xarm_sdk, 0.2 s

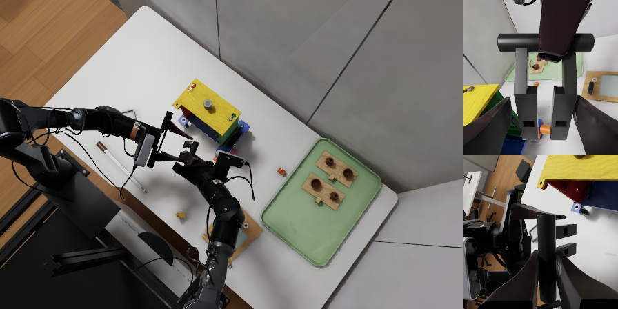R 281 -29 269, 22 81 -54, 39 -58 -71, 16. L 293 14 224, 36 -89 -26, -92 -29 -28, 63. Camera 204 -239 1191, 16 14 -98, 64 -77 0
right.set_servo_cartesian([281.5, -28.6, 269.1, -127.3, -26.3, 3.6])
right.set_gripper_position(138)
left.set_servo_cartesian([293.1, 13.6, 223.8, -133.3, -67.3, -117.0])
left.set_gripper_position(539)

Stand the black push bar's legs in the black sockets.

right.set_servo_cartesian([281.3, -27.5, 271.2, -127.2, -26.4, 3.8])
right.set_gripper_position(0)
left.set_servo_cartesian([295.5, 14.4, 225.1, -133.1, -66.8, -117.1])
left.set_gripper_position(557)
